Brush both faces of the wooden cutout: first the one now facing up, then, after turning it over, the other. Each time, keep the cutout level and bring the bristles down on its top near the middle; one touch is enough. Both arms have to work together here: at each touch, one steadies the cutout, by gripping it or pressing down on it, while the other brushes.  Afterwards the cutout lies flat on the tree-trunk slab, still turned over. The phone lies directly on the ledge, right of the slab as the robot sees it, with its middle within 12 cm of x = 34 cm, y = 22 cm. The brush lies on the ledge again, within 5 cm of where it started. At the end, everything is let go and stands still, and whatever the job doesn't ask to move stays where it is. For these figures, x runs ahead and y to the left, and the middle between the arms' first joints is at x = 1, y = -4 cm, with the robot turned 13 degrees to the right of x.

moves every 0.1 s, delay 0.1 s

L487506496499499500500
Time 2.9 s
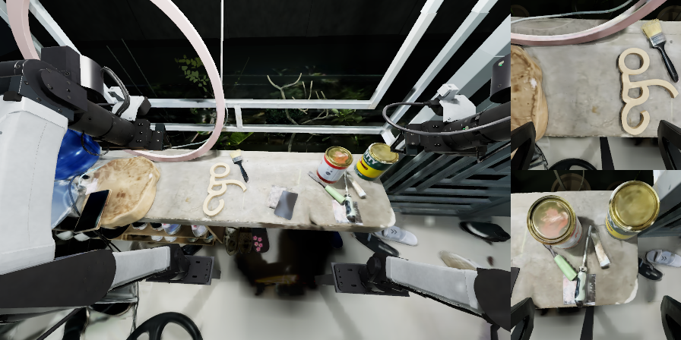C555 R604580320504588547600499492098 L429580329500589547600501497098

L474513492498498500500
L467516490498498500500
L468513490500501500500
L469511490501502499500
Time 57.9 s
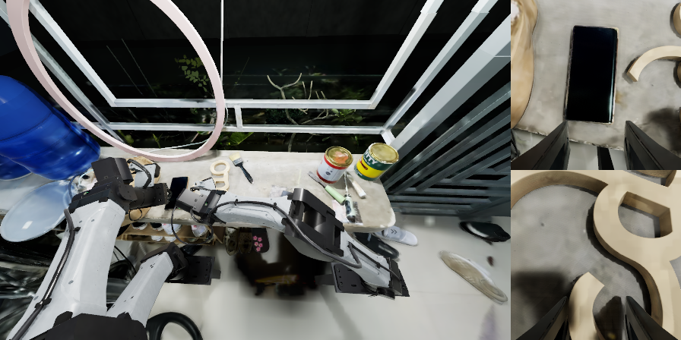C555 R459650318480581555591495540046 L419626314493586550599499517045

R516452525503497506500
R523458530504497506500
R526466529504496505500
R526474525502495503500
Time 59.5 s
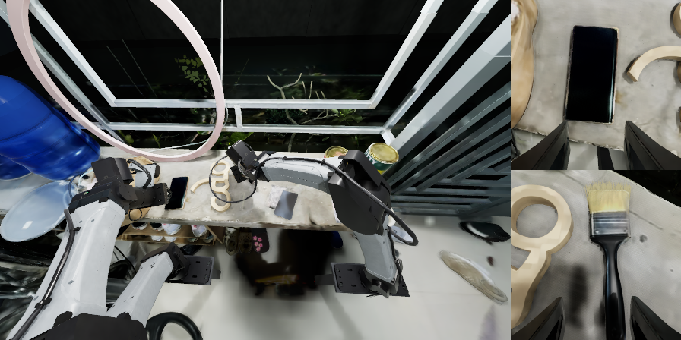C555 R487640350471578555587497550052 L419626314493586550599499517045

R506474507503498505500
R505474506503498504500
R505474505503498504500
R505474506503499504500
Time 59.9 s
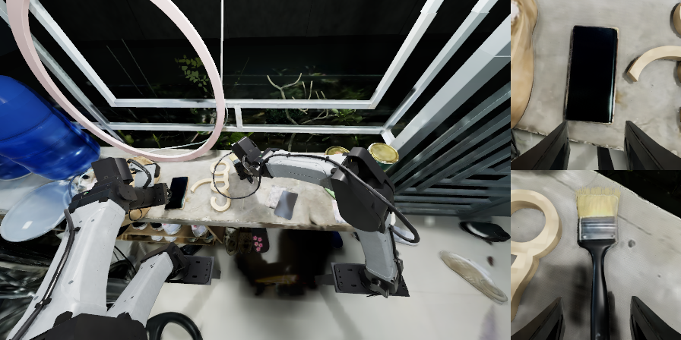C555 R489640352470578555586497551052 L419626314493586550599499517045

R505474506503499505500
R502474504503499505500
R501474502503499505500
R500474500503499505500
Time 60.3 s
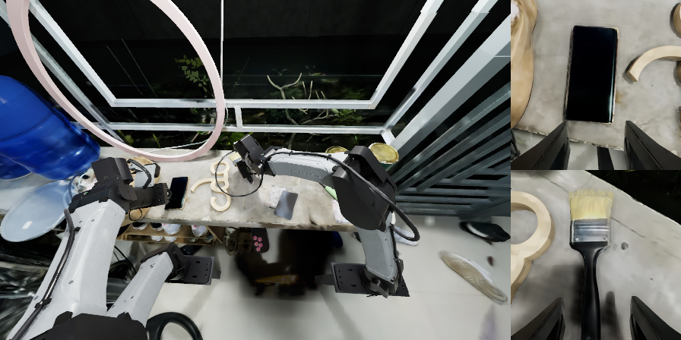C555 R490640354470578555586497551052 L419626314493586550599499517045

R500474500503500504500
R500474500503500504500
R499474501503500505500
R500478501503500504500
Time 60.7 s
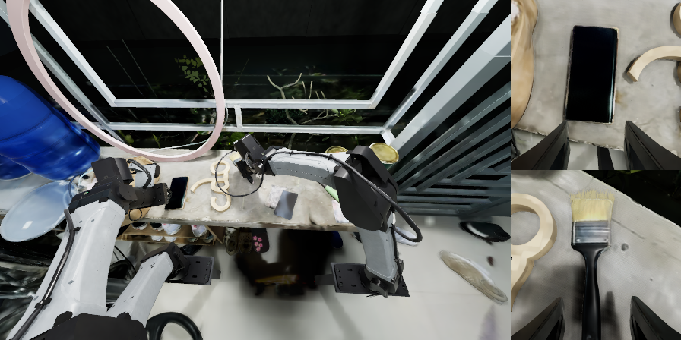C555 R490638354468577555586498552052 L419626314493586550599499517045

R500487500
R501498500
R501504499
R501504500
